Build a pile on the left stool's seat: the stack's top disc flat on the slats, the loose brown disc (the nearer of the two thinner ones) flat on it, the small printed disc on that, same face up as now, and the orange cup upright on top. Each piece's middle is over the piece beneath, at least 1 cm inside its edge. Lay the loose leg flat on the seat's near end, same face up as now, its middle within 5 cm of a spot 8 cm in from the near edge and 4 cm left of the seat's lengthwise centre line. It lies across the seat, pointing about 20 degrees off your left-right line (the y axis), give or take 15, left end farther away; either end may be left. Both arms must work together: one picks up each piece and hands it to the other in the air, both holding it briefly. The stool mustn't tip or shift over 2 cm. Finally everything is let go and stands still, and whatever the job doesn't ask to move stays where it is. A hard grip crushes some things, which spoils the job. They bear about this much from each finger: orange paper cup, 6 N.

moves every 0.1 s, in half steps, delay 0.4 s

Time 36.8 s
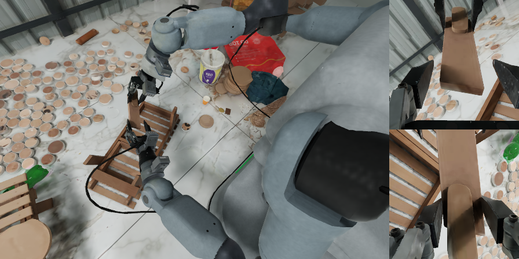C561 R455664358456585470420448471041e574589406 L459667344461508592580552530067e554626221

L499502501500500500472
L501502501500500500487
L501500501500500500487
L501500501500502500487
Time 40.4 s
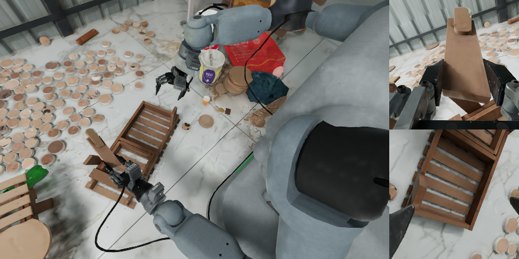C561 R489671373466590473408462489101e599589419 L440671303421506561559532574042e564619214

R553534514498508489500e537516499 L475508434505478493490
R550530514498510491500 L475506434506476492490
R550532517498510491500 L472506428506476492490
R550532517498508491500 L472504431505476493490e495494491
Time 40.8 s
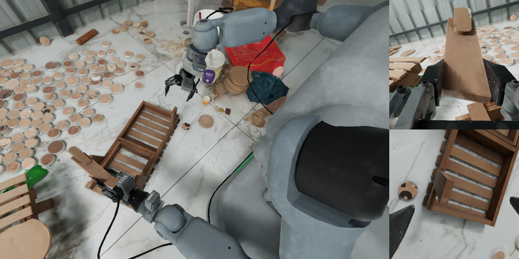C561 R500678376472592473405470496101e607591420 L434673287411508545546525585042e567618214

R549534515498508491500 L472504428505476493490e489492488
R550536514496508490500 L476506435505478493490
R550538514496508490500 L474506432505476493490
R549538518499508490500 L471504429506476492490
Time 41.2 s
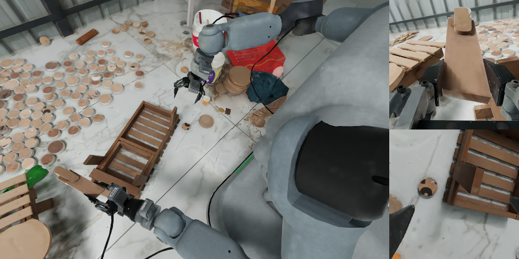C561 R508683379475593473403475502101e613593420 L429675275406512532534519592042e568618214

R549540518499508490500 L472502431507476493490e489500497
R546540515498508491500 L472500431506476495490e486498494
R547542517496508490500 L474504435505478493490
R549542515496508490500 L474506432505478493490
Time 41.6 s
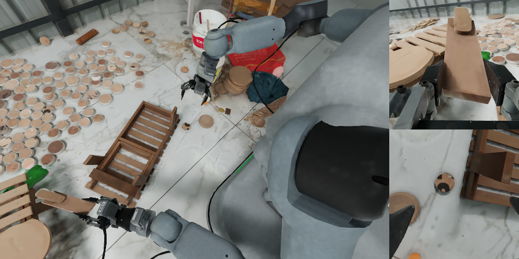C561 R517689382479594473402480508101e618594420 L424677261403516517519514597042e567617213

R547544517499508490500 L472504431505476493490
R547544517499508490500 L471504429505476493490
R544544516498508491500 L472502431506476495490e480506502
R544546516498508491500e520518490 L474504429505476493490e477506502
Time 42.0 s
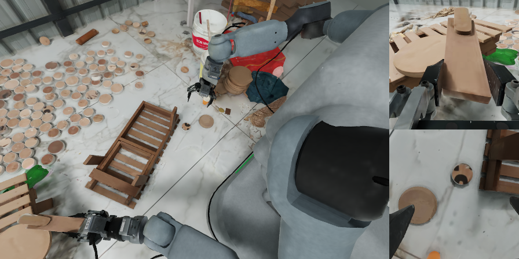C561 R527698386483594472402487515101e623595419 L418678246402521500502508600042e564618213

R546548515498506491500e518518487 L474504432505478493490
R543546515498508491500 L472502431506476495490
R537544517499508493500 L474504432505476493490
R533540513499506493500 L476502441505480493490
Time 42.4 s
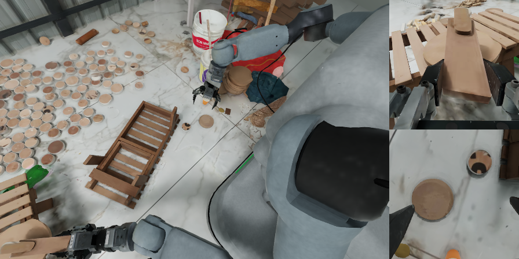C561 R535706389487595472402492520101e626597418 L413680232405527485486505599042e561620215

R529530509497504494500 L482500457504486496490
R521520505 L488500463503488497490
R514514504 L489504467502488496490
R512512505500502497500 L489500470502490496490
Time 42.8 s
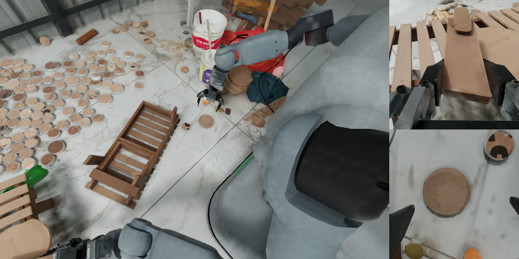C561 R542715391490595471403497524101e628599416 L408681220410533472471502596042e557622217

R512512505 L491498475501492499490
R511510503 L494500478501494499490
R508508500 L497502484
R507506499 L497498484501494499490
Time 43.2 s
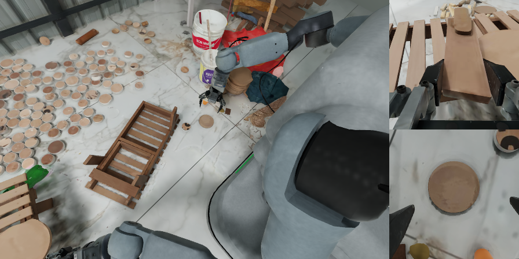C561 R544717392491595470403498525101e629600416 L405681214413535466464501593042e554623218

R507504499 L495500486501494499490
R506504500 L494500484501494499490
R506504500 L497500484
R506502500 L499498490
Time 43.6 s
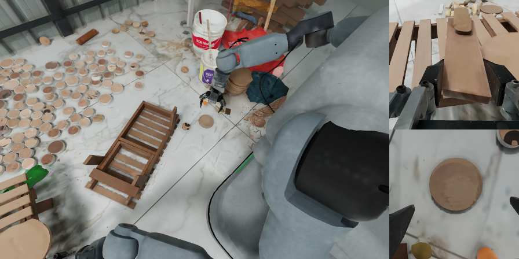C561 R545718392491595470403499526101e629600415 L405682211414536464462500592042e553624218

R504502499 L500500494
L502500496
hold
hold
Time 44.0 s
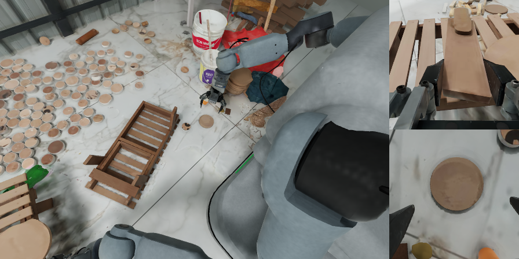C561 R545719392491595470403499526101e629601415 L404682209415537462459500591042e551624219

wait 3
R500508497 L495502491
R499518496 L492504483
R496536490 L483506464
R495548486 L477508451
R498556483 L473510438
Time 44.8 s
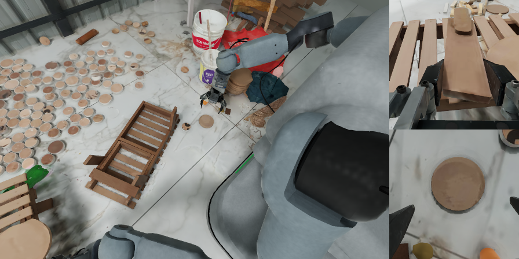C561 R546719392491595470403499526101e629601415 L404682208415537462459500591042e551624218

R498558483 L474512435
R498550486 L475512434
R498542489 L475512434
R497528494 L476514438
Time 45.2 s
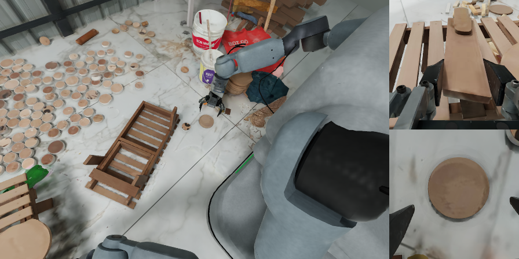C561 R545728390491595470403499526101e626605413 L399683199415537462459500591042e547623217

R499518496 L477516442
R499508499500500500474 L484522455
R497504497500500500474 L489524467
R496502498500500500482 L494524481
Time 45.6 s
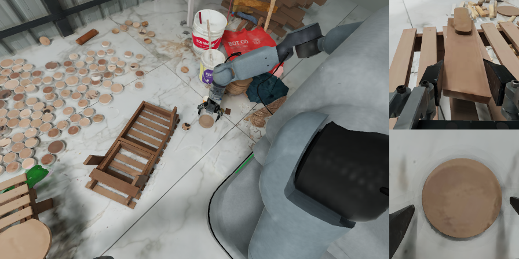C561 R545736387491595470403499526101e623609410 L394685188415537462459500591042e542622215

R496502498500500500490 L498522491
R493494498500500500490 L499516499
R490488498500500500490 L500510500
R480470499 L497504503499500499526
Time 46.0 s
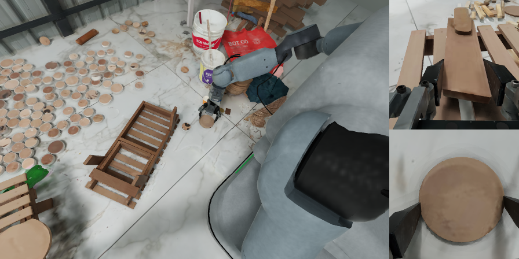C561 R545737387492595470403499526086e622610409 L391689180415537461458500591042e537621215

R470456500 L497502503499500499526
R466450501 L504496504500500500520
R466452498 L511492506500502500506
R476466500 L525480513
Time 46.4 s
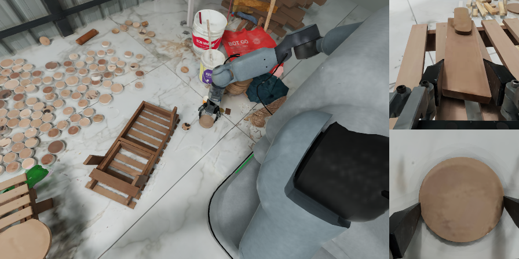C561 R544735387493595470403500525086e621609410 L391692179416537461458500591046e536622216

R483478499 L532472512
R493490501e502504496 L522476512
R494494500e502506496 L514476509
R496498498 L515478508
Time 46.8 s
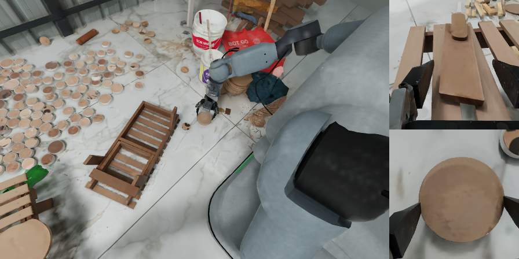C561 R539728387492595470403500525086e621607411 L392690180416537461458500591066e537621216

R496498498 L515480505
R496498498 L512484505
R496498498 L511488503
R496498498 L508492503
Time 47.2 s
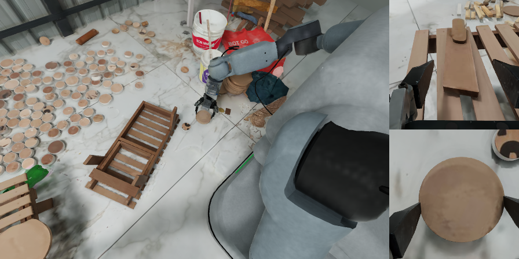C561 R538726387492595471403500526086e621607411 L396685182416537461458500591066e543620213

L507494502
L507492502e511502503
L508490500
L507492502
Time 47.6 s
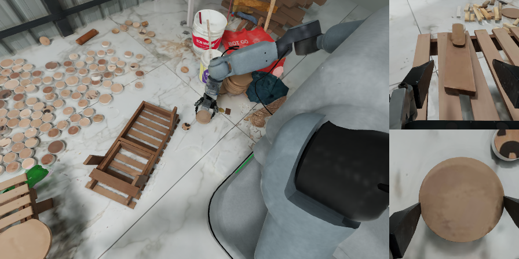C561 R538726387492595471403500526086e621607411 L398681183415537462459500591066e547619212

L503496500
L504502499
L503504497
L503504497
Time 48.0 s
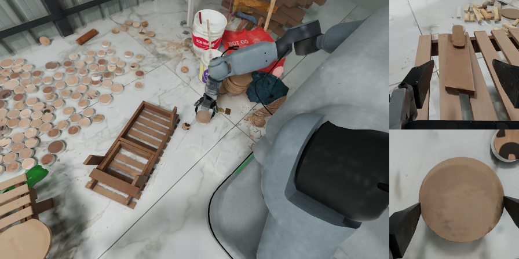C561 R538726387492595470403500526086e621607411 L399679184415537462459500591066e548619212

L504504499
L503502500
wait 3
R497494503 L505500509499502501535
R493486504 L510498518499504501535
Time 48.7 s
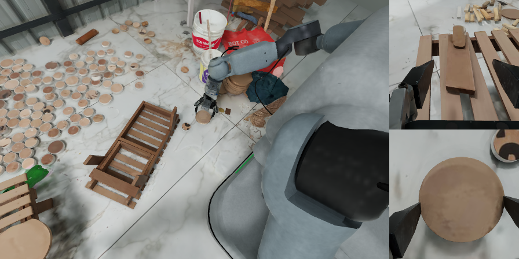C561 R537726387492595470403500526086e621607411 L400679184416537462459500591066e549619212

R481472506499502501490 L521498538497506500524
R477462507499504501490 L524494554496510501507
R474456513499504501490 L529494565496514504500
R473454511497502503490 L534494564496514504500
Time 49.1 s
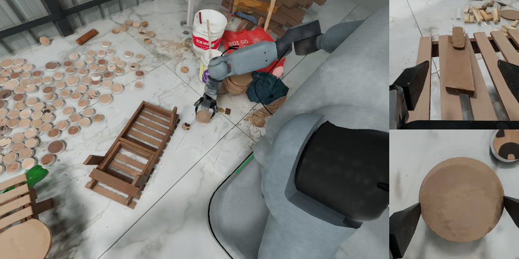C561 R537725387492595470403500526086e620607411 L401679184415537462459500591085e550619212

R471452513497502503490 L535496565497514503500
R471454513 L532492565497514503500
R471454513499504501490 L534492564496514504500
R470454508497504503490 L535492565496514504500
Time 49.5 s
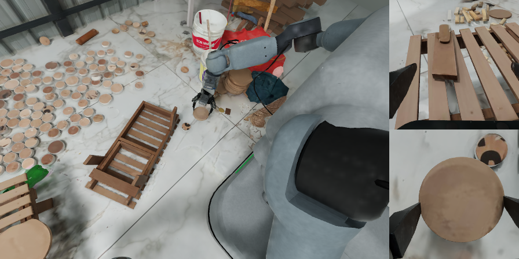C561 R532717388491595469404500528086e619605413 L406678194412534467466503594100e556618212

R468454507 L539496564496512501500
R470454508497502503490 L538492563496512501500
R467452505497504503490 L536492564497514503500
R468454507497504503490 L535494563497514503500
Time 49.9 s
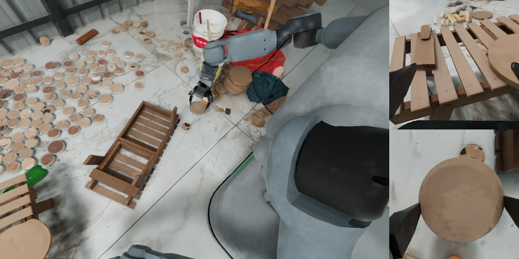C561 R526707391489594467405499530086e617601415 L414676209408531475476506597100e565616211

R466454504 L538496563497514503500e515476481
R467456505497502503490 L539494564496514504500e510474478
R467456505497504503490 L539494564494514503500
R468458510497504503490 L538496566496514501500
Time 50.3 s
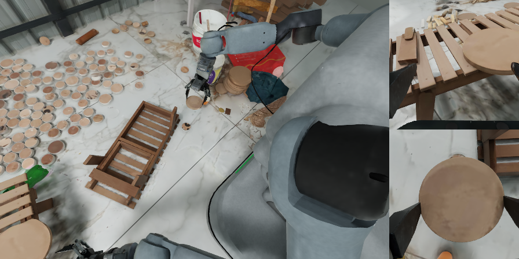C561 R521699392487593465405499533086e615599416 L421675219406529482484509598100e570614210

R466456507497504503490 L538494563497512503500
R464456505496504501490 L539494561497512503500e502480482
R464458502496504501490 L538496563497514503500e495478477
R464458505497506503490 L536494564496514501500
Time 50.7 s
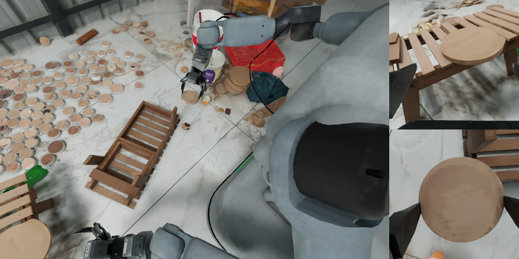C561 R513688393485592463406498535086e612597417 L429673233404526491494513599100e574609207

R466460504497506503490e480474510 L538496563496512501500
R465460500e477472510 L538494566497514503500
R464462502499504501490 L536496564497514503500e492488485
R465462497494504503490 L537496561497512503500e485488484
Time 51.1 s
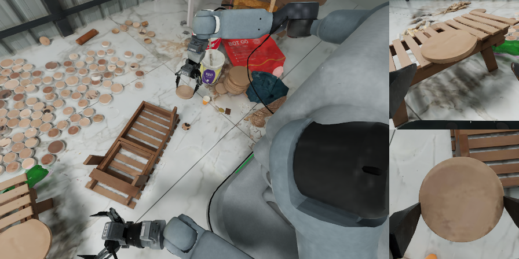C561 R507680393483590461407498537086e608595418 L436672244403524498502516599100e575606205

R463464498496506504490 L535494565496514501500
R461464495497506503490 L535496565496514501500
R459464491496506501490e471474504 L532492565497514503500
R458464492494506503490e471472504 L532496565497512503500
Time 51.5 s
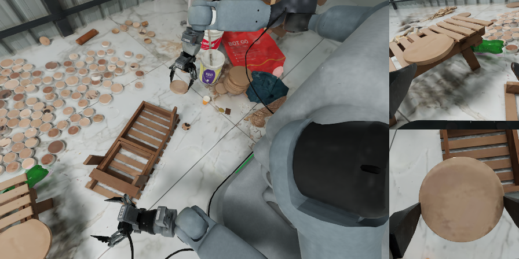C561 R499672392480589459408498540086e603591419 L443671256403522506510519598100e576605204

R461472495497506503490 L531494567496512501500e485502495
R461476490497506503490 L529494568496512501500e479502495
R458476481496506504490 L528490569497514503500
R456474481496506504490 L528494569497514503500
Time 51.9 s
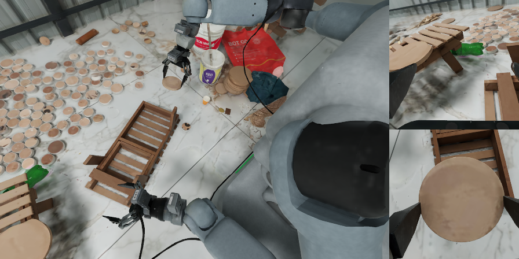C561 R490662390476587456410498544086e597588419 L451669271403520516520524595100e575604203

R457480477494506503490 L525492569497514503500
R456484472493508504490 L523492571497512503500
R458490471493508504490e476496492 L522492569497512503500
R461496468494506503490e475496490 L521494570497514503500e476516506
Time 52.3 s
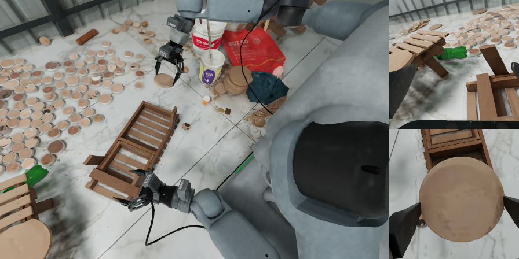C561 R483658387473585455412498548086e593586418 L456668283405519523528527592100e573605203

R463504468497506503490 L518492570497514503500e473518506
R464506463494508503490 L518490573497514503500
R469510460494506503490 L516490572497512503500
R469512460494506503490 L515492573497512503500
